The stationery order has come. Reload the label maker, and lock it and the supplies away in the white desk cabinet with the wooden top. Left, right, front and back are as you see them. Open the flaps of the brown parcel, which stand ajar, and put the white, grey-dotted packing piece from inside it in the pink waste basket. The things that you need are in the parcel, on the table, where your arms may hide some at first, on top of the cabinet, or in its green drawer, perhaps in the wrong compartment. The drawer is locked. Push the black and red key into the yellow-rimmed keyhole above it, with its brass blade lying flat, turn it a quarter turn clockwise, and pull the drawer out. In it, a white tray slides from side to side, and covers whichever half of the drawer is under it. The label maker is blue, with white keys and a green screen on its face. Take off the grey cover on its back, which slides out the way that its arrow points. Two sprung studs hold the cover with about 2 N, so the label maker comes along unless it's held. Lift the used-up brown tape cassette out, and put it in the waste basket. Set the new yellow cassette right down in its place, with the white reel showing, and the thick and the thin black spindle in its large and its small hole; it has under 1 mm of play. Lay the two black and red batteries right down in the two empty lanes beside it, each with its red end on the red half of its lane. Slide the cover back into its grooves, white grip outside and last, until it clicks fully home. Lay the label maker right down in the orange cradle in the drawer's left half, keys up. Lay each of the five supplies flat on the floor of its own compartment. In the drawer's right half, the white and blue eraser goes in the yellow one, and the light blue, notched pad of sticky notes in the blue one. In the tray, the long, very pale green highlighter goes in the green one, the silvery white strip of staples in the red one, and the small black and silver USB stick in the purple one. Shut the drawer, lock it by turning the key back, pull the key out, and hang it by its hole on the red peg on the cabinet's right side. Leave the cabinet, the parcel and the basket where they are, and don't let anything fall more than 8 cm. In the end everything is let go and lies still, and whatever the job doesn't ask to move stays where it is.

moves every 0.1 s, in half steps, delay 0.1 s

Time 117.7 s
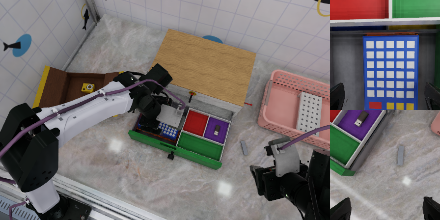C567 R566644273488585551598500522066 L499671311537593493466507406076

L492544496491500510500
L492546496491500510500
L492546496491500510500
L492546496489500510500
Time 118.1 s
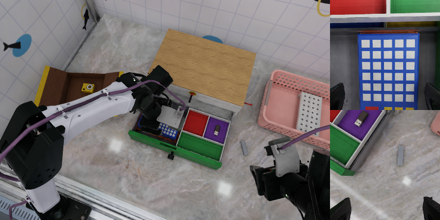C567 R566644273488585551598500522066 L499674310536593491466504406076

L492540496490500508500
L493534498492500507500
L495526498494500506500
L495526498494500506500
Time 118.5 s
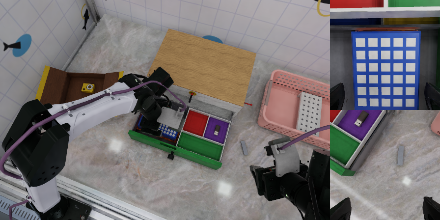C567 R566644273488585551598500522066 L499676310534593490466502406076

L495526498494500506500
L495526498494500506500
L496522499495500504500
L498510501
hold
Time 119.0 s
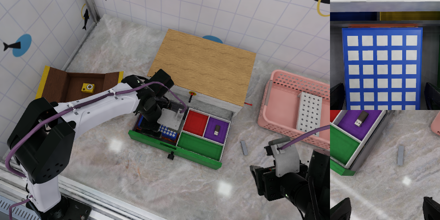C567 R566644273488585551598500522066 L498679310532594488466499406076

L501498504
L501498504
L501498504
L503498501
L503498501
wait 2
L503498501500500500472
L503498501500500500472
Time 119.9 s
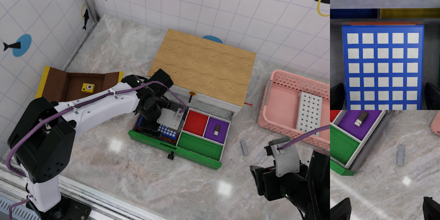C567 R566644273488585551598500522066 L498679310532594488466499406063

L502476506505498496485
L504454511510498492487
L505426513514498486487
L508398516521498482487
L508384516524498478490
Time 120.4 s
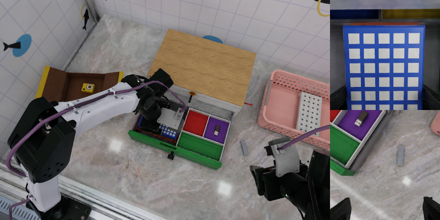C567 R566644273488585551598500522066 L498678310533594488466500406062

L510368516526494473490
L507366512526490471490
L503396508520490478490
L504404501511478477490
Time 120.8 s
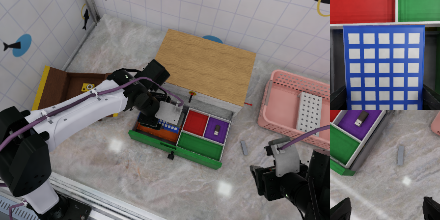C567 R566644273488585551598500522066 L499664312542591498467513406062

L507410495503466473490
L510408492497458467490
L513402489495454463490
L518400491495454457490
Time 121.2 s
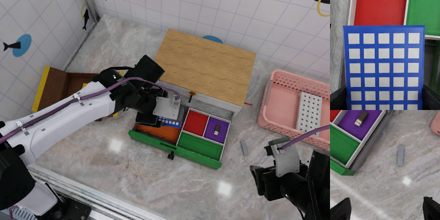C567 R566644273488585551598500522066 L499654312550586505484515402062

L520402491494454455490
L522408490492456454490
L524406491491456452490
L527406492490458450490
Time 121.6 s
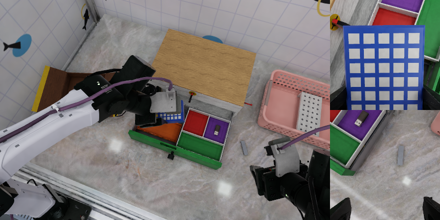C567 R566644273488585551598500522066 L500647310559580512505511401062

L528404490490460448490
R485490501512508509500 L530402489489464447490
R471480502522516520500 L530402489488464445490
R456472503529522528506 L528402490488466443490
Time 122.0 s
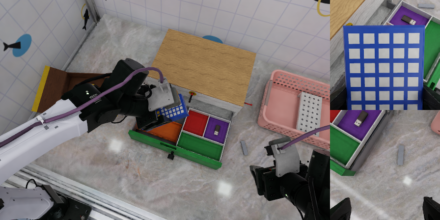C567 R566645273488585552598502519066 L501641309568571518526500403062

R446454509540522534506 L528400488487468441490
R440442517546520539506 L528398488486472439490
R443442519545520543500 L528394490486472437490
R442440521542518546505 L528394488486476437490
